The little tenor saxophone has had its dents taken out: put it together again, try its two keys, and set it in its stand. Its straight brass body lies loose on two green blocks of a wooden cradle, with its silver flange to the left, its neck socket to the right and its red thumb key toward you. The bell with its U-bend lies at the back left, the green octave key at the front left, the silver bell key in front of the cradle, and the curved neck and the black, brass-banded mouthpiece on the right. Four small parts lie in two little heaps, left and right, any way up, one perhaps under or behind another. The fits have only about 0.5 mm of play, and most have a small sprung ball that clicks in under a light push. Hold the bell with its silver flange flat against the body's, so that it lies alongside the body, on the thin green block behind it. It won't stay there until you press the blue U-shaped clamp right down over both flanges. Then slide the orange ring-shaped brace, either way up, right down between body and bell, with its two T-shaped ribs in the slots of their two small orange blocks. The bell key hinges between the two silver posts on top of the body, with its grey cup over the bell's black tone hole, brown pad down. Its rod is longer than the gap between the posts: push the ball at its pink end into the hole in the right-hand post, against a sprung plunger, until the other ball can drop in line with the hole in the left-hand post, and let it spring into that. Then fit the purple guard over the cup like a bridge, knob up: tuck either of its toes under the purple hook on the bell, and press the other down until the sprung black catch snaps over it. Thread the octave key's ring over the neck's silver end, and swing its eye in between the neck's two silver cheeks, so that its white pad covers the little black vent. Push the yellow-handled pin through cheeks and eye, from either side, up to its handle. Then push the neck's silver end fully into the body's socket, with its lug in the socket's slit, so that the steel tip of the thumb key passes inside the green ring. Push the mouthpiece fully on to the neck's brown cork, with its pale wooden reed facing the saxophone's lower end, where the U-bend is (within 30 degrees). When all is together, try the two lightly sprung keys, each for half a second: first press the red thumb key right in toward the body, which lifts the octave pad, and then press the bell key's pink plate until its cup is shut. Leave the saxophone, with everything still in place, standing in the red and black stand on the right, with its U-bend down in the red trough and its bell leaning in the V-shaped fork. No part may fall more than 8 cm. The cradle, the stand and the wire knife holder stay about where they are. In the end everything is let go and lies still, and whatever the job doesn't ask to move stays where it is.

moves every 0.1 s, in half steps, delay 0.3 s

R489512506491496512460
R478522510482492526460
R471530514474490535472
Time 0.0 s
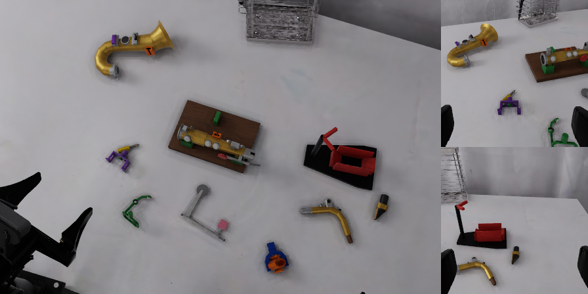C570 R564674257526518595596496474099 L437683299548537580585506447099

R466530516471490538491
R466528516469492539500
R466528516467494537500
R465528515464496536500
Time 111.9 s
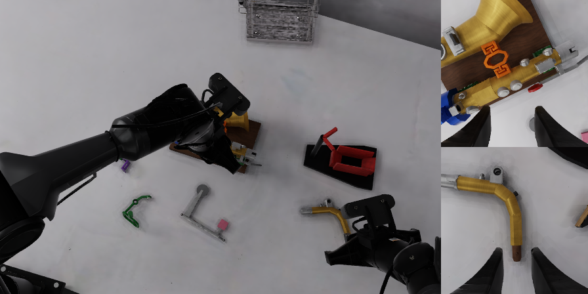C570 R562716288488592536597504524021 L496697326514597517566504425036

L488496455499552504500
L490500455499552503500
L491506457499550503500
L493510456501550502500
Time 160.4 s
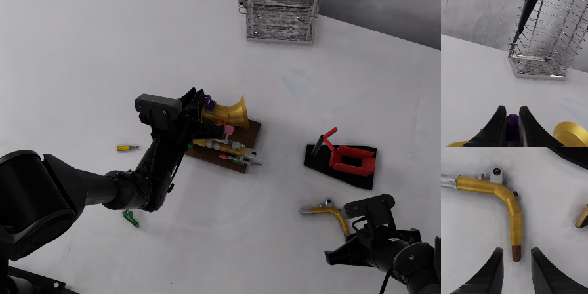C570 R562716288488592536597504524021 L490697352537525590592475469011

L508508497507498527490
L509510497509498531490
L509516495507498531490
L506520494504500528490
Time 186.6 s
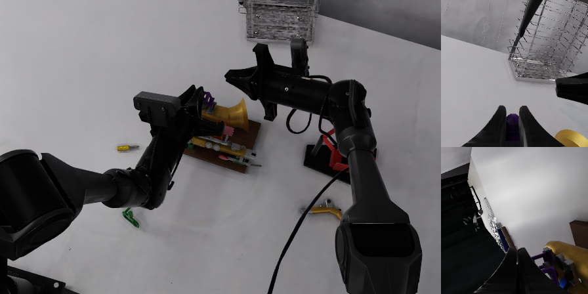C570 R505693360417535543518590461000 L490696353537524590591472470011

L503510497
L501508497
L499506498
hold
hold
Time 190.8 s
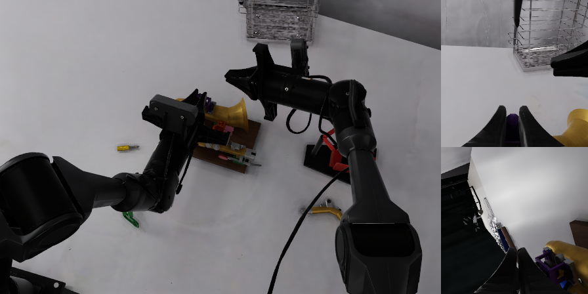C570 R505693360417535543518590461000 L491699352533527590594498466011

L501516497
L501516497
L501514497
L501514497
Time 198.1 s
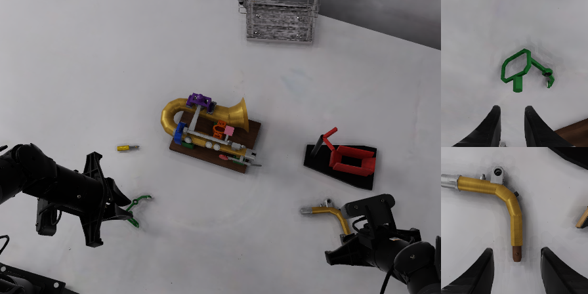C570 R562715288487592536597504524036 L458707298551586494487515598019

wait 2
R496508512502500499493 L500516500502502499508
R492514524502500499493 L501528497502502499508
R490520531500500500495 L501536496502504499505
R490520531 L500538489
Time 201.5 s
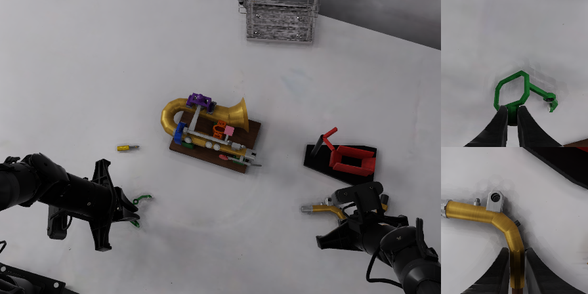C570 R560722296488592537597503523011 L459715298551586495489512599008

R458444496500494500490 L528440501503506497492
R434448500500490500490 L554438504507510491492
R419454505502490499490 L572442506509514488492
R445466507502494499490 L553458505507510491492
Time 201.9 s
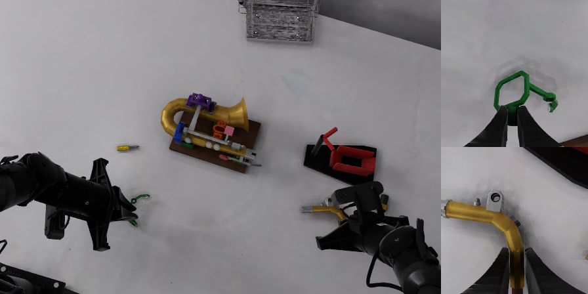C570 R559719295488592537597503524011 L459712298550586496488512599008

R446466510504496499490 L554458504507510491492
R439462513504494499490 L563454503507510491492
R424456514504492499490 L574448506509512488492
R445466511504494499490 L555458506507508491492
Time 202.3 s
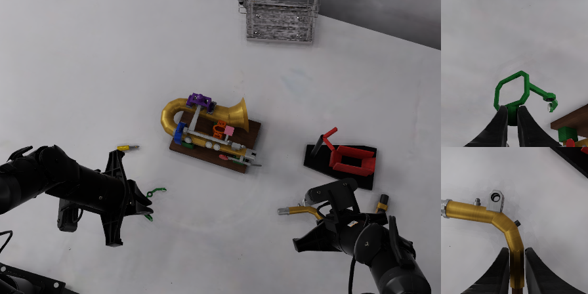C570 R548714294486593534596503529011 L468706299553585496494508599008

R446466510504496499490 L555462506507508491492
R438462511504494499490 L561460506507510491492
R430458512504494501490 L569456509509512490492
R445464511504494501490 L554466508508508493492
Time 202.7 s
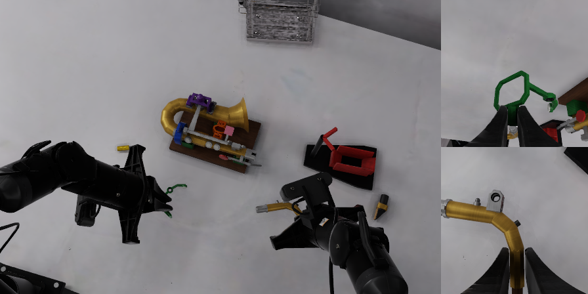C570 R537710295486593534594502534011 L477700299556582496500505600008

R455468510 L541480507505504496492
R459470510502496499490 L532490506
R461470510 L528494507
R465474508 L524492507
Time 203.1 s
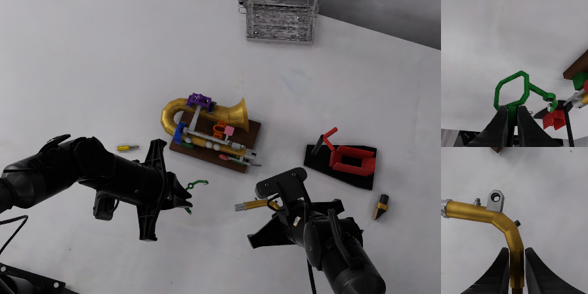C570 R527706296485593534593501537011 L486695299559580495506501600008

R473480507503498501490 L521492505
R479484507 L519492506
R481484507 L517492507
R481484507502498499490 L517492505
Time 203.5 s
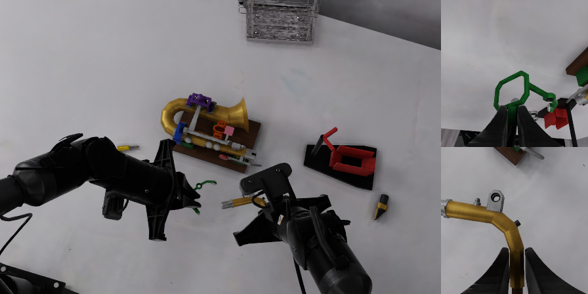C570 R522703297485593534592501539011 L490695300559581495506501600008

R481486507 L517492505
R484486508 L517492505
R487490507 L513490506
R494494506 L510490505
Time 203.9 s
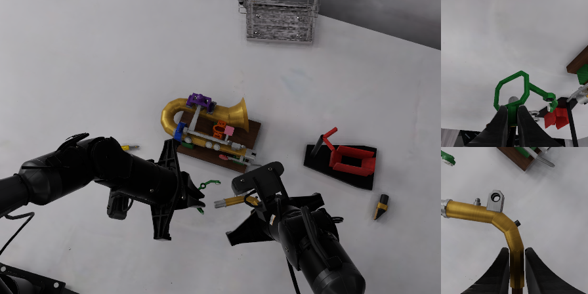C570 R519701297485593534592500540011 L491695300559581495506501600008

R498496505 L508490506
R498496505 L508490504
R498494507 L508490504
R498494507 L505492502
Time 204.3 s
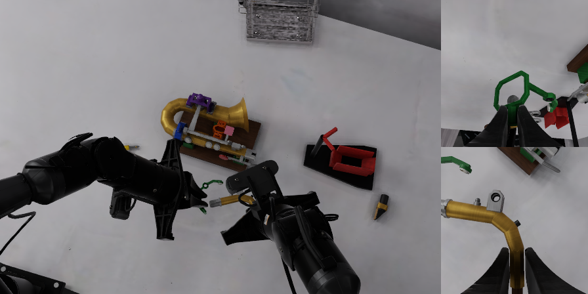C570 R517700297485593534592500540011 L492695300559581495506501600008

R499496504 L503496501
hold
hold
hold
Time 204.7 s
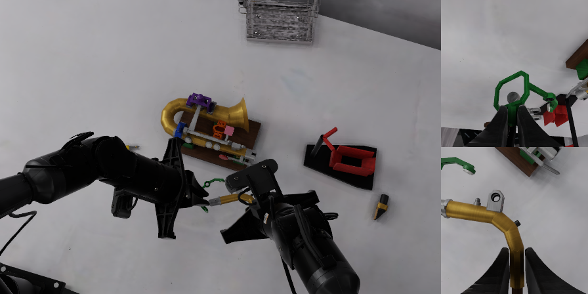C570 R517700298485593534592500540011 L493695300559580496506501600008

L507500502497504499492
L512500504495506498493
L510502505495506498492
L511502500496504499492
L512502498
L514500497496502499492
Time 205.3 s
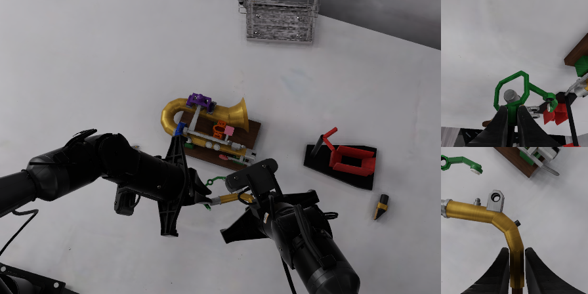C570 R517700298485593535592500540011 L494695301560580495508500600008

L515502499
L515502499
L514502497
L513502495
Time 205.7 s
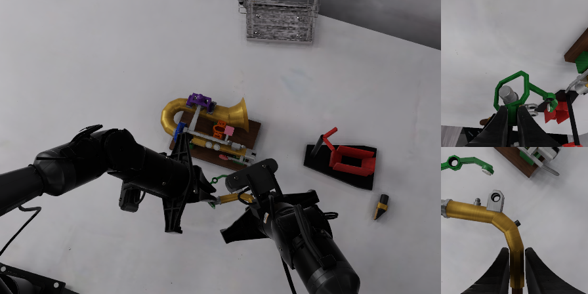C570 R517700298485593535592500540011 L496695302560580494509501600008

L513502495496504501492
L511502496
L511502500496510501492
L511502500498516501493
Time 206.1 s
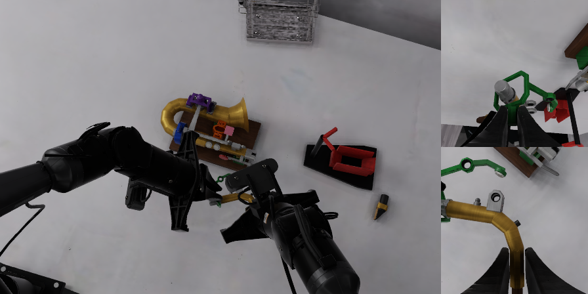C570 R517700298485593535592500540011 L499695303560579493509501600008

L507502502498516501492
L504502501498528501492
L503504503498536501493
L503504501500544500492
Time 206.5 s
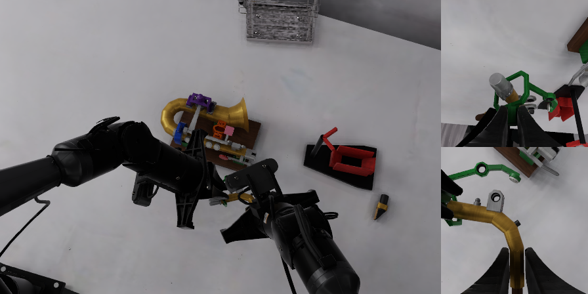C570 R517700298485593535592500540011 L502694303560579490514502599008

L499504498500548500493
L497502497500534500492
L494502496499520503493
L492502496499508503492
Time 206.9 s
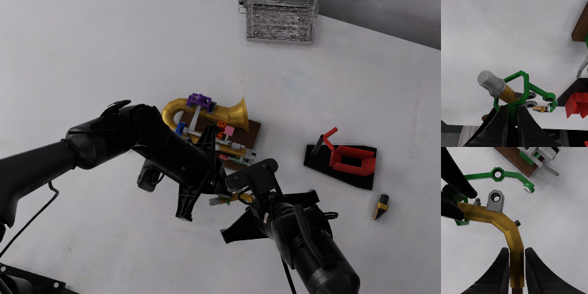C570 R517700298485593535592500540011 L504695304557579479532502595008

L493502498
L495502498
L495502498
L496502499
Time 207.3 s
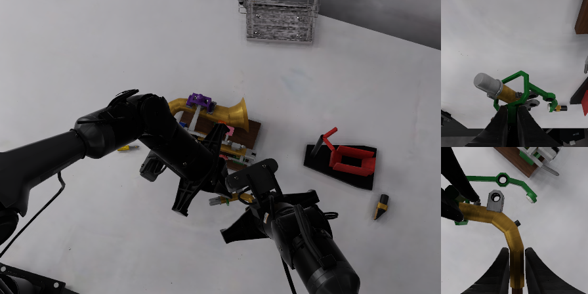C570 R517700298485593535592500540011 L504695304554580474543501590008

hold
hold
hold
hold
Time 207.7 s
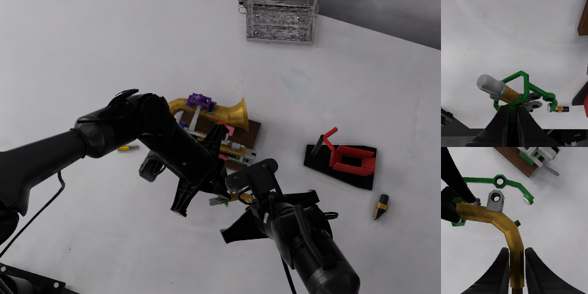C570 R517700298485593535592500540011 L503695303554580472543502590008

hold
L502498495
L506498492
L507498489
L506498487499500498493
L505498490
L504498492
L504498492
L504498492
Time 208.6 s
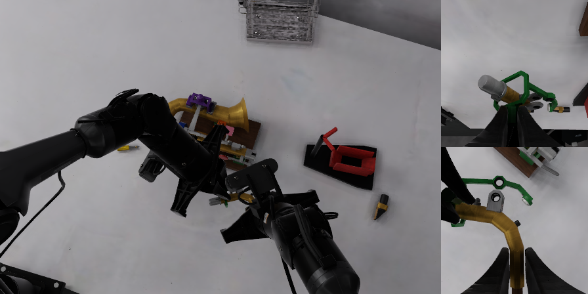C570 R517700298485593535592500540011 L503695303554580472543502590008

L501498491499506498493
L499498490502512499493
L499498490502518499493
L498498488500522500493
L499500490500518500493
L500500494500512500493
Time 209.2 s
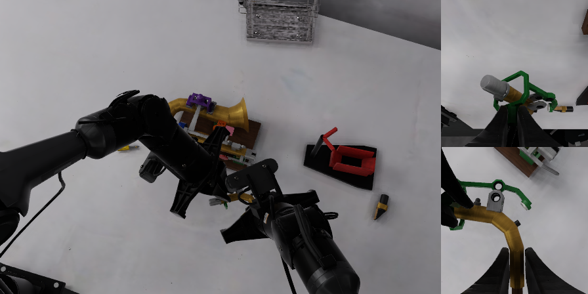C570 R517700298485593534592500540011 L503695302553579471546502589008

hold
hold
hold
hold
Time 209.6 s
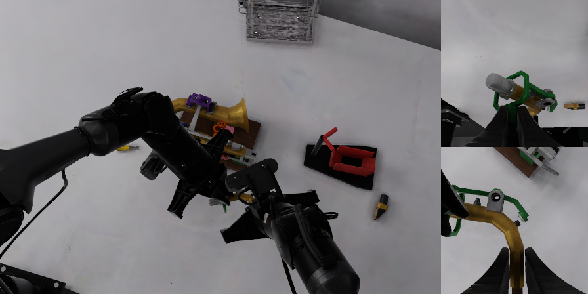C570 R517700298485593534592500540011 L503695301551579467552502585008

hold
hold
hold
hold
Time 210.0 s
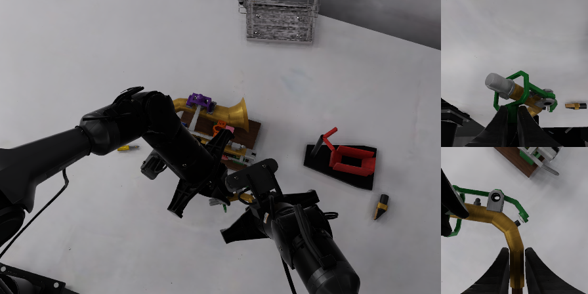C570 R517700298485593534592500540011 L503695301551579466553502585008

L501500496500498500493
L504500492
L502500495
hold
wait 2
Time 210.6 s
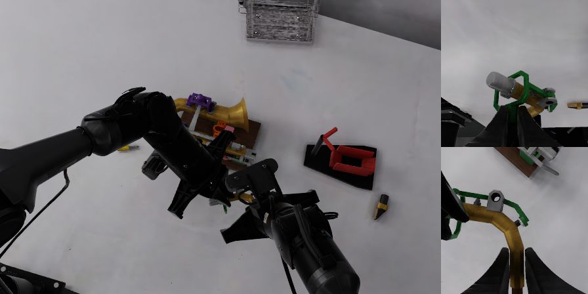C570 R517700298485593534592500540011 L503695300550579466554502584008

hold
hold
hold
hold
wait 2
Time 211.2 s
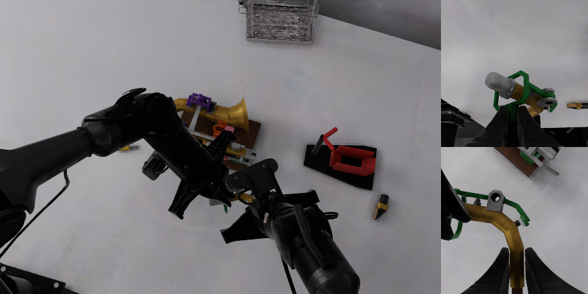C570 R517700298485593534592500540011 L504695300551579466554501584008

hold
L499500498499498498514
L499500498499498498510
L502500499500500500507
L503498503
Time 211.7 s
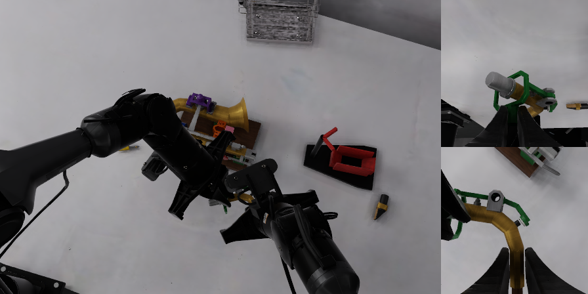C570 R517700298485593534591500540011 L503695300551580467553502585009

L504496505
L502496506
L502498506
hold
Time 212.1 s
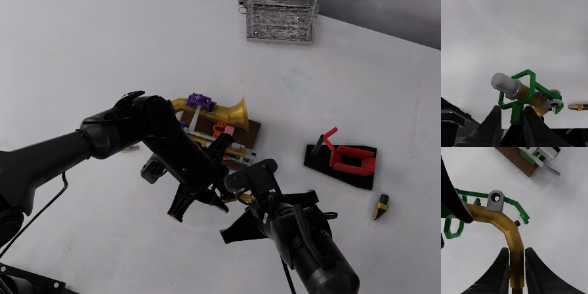C570 R517700298485593534591500540011 L503695299551579466553503585018

L483482517
L466464529501498502500
L444480539500490500500
L429502544500482500500
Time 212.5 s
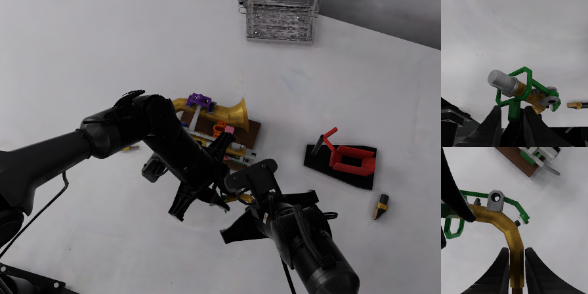C570 R517700298485593534591500540011 L504695300551579467553502585018

L427522541500478500500
L429532538500476500500
L430532542502474499500
L434532540502474499500
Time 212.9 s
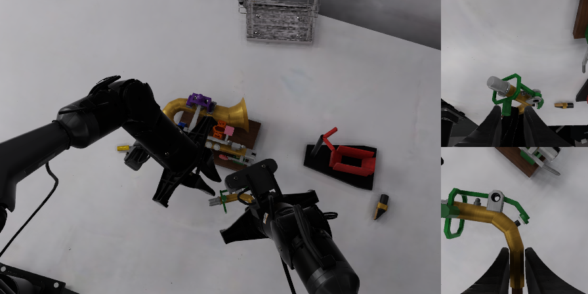C570 R517700298485593534591500540011 L496692306553579470547501588018

L432532541502474499500
L430532542501474497500
L432530541501474497500
L432532541501474497500
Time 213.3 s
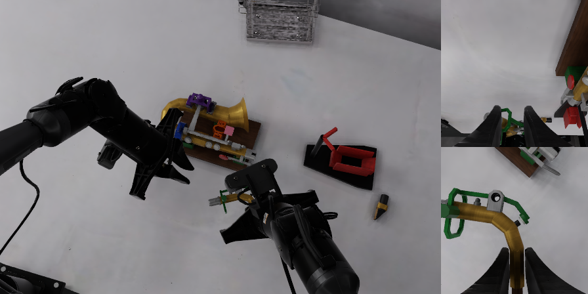C570 R517700298485593534591500540011 L484697313556580478535501594018

L430532542502472499500
L431534539500474500500
L429536540500474500500
L430538537497474499500
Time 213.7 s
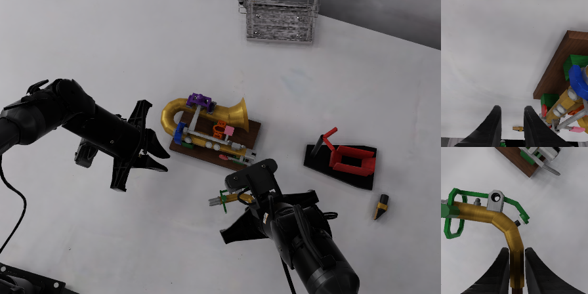C570 R517700298485593534591500540011 L473702320559580488521500598018

L434538534497476499500
L454530520497482499500
L461526516497486499500
L466524512497486499500
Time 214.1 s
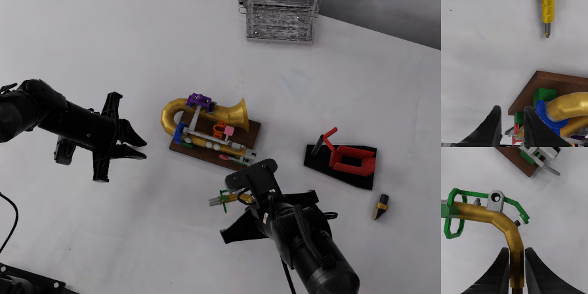C570 R517700298485593534591500540011 L462706327561579497506499600018

L466524512497486499500
L470522511498488501500
L475520507496490501500
L478518504496492499500
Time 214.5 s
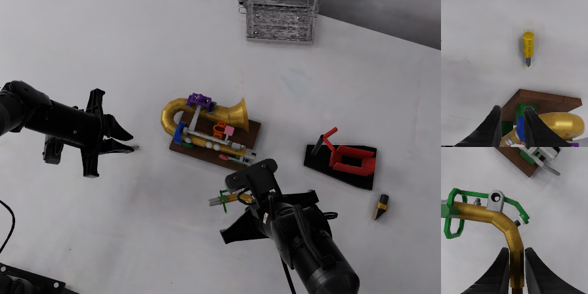C570 R517700298485593534591500540011 L456709331561579503498498600018

L480518503496494499500
L482518502497494499500
L482516502497494499500
L484514503497494499500
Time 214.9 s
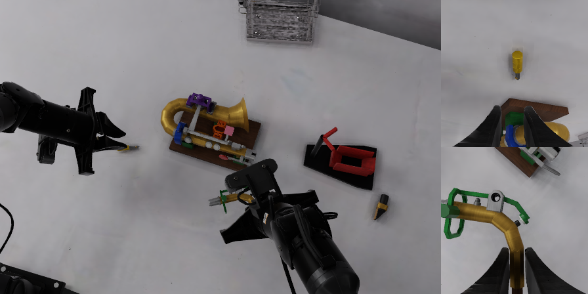C570 R517700298485593534591500540011 L452710333561579506493498600018

L489514500497494499500
L494512496
L496510495
L495510493
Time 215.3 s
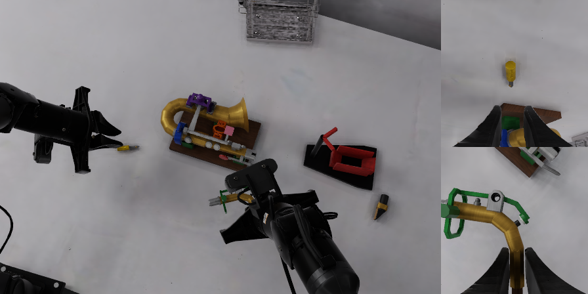C570 R517700298485593534591500540011 L450711334561579507490498600018

L495510493
L497508492
L499506496
hold
